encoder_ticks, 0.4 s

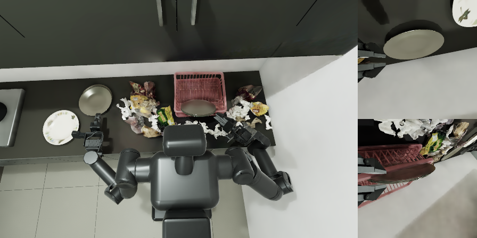R joints 38 -46 -8 -107 23 -39 4, 331 -238 146, 71 69 -12, 44 -31 84, 22. L joints 21 12 51 -101 102 44 14, 366 544 118, 94 9 -32, 33 -20 92, 12. Camera -28 18 1238, 30 -1 -95, -3 -100 0
2486,1530,1956,835,2312,1604,2094,22,2287,2184,2631,898,3208,2554,2204,12

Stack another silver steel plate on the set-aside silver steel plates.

2486,1530,1956,835,2312,1604,2094,22,2382,2157,2536,673,3017,2490,2053,12
